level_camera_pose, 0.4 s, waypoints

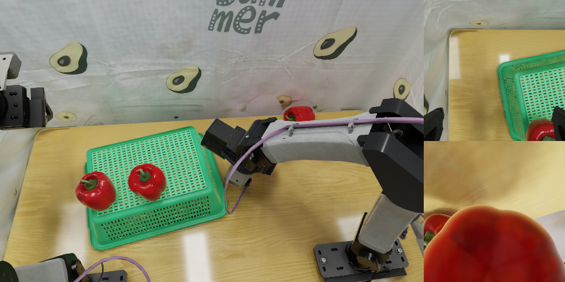R 112 697 404, 22 76 61, -87 -13 48, 73. L -350 474 340, -2 89 45, 100 -2 8, 89. Camera 773, 0 86 52, 100 0 0
R528674351522576561413487548073 L412619335498589545600498508089

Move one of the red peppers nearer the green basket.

R526682349516575564411483543069 L412619335498590545600498508090
